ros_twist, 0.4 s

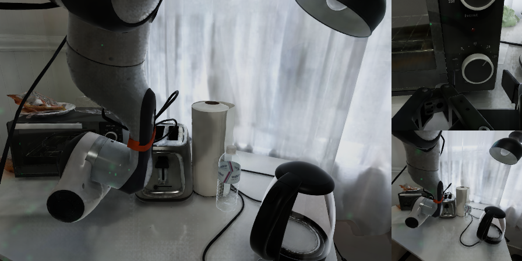R 622 167 62, 88 40 -26, 40 -91 -6, 59. Camera 56 -310 440, 90 29 -33, 32 -95 4

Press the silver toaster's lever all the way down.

twist: {linear: {x: -0.157, y: -0.148, z: 0.113}, angular: {x: -0.18, y: 0.22, z: 0.01}}
gripper: {position: 0.027}
